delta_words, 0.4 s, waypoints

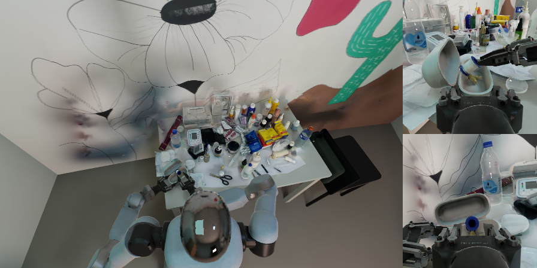R -118 1344 521, -54 29 79, 84 19 50, 43. L -161 1386 507, 69 37 62, 67 0 -74, 61. Camera 1410, 1 85 53, 100 -1 0

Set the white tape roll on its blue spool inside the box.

R left 10 down 6 away 13 tipaway 0 open 1 L close 15
